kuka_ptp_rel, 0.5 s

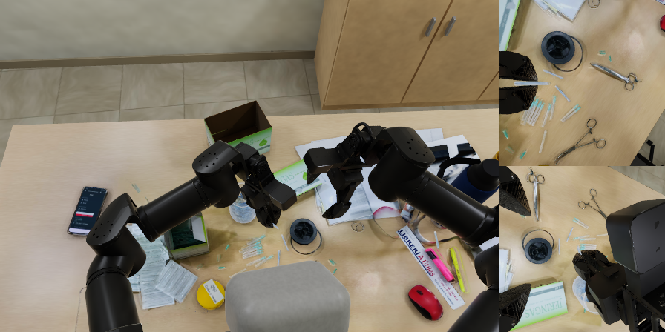R joints -82 -48 73 -108 -16 38 84, 441 -112 237, -13 36 -93, 94 34 0, 92. L joints -67 25 -71 -89 -5 14 -91, 418 -8 133, -28 -26 -93, -68 73 0, 4. Camera 2 36 1196, 49 2 -87, 2 -100 -1

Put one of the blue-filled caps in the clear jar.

R: GRIP(92.4)
L: PTP_REL {A1 -8.72, A2 2.24, A3 -5.61, A4 2.15, A5 -1.09, A6 -3.27, A7 -0.43}
L: GRIP(0.0)
